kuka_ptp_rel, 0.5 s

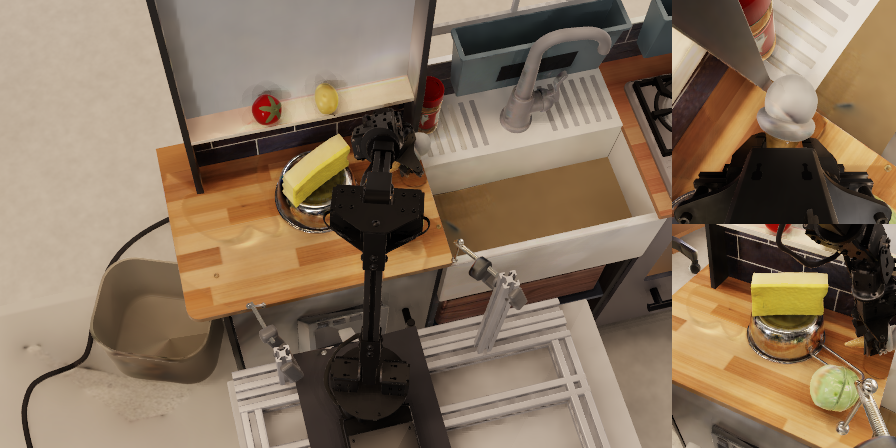R joints -18 19 22 -14 37 47, 333 -125 44, 16 -23 -96, -81 -58 0, 26. Camera -360 126 1360, 42 -9 -90, -22 -98 0

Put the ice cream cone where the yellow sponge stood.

PTP_REL {A1 -0.20, A2 -0.59, A3 -1.12, A4 0.52, A5 1.81, A6 -0.80}
GRIP(10.3)
